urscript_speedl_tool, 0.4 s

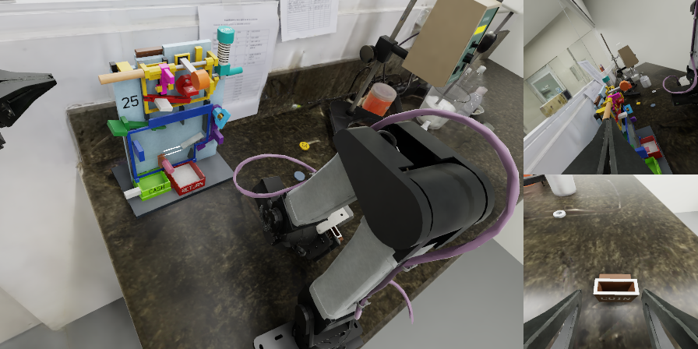R 267 558 352, 78 50 38, 44 1 -90, 64. L -230 254 332, 78 -14 61, 59 48 -65, 0. Camera 597, 15 74 66, 98 -20 0

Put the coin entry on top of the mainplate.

speedl(in_tool([-0.002, 0.014, 0.016, -0.02, 0.00, -0.01]), a=5) # right
rq_move(72) # right
speedl(in_tool([0.000, 0.000, 0.000, 0.00, 0.00, 0.00]), a=5) # left
rq_move(255) # left
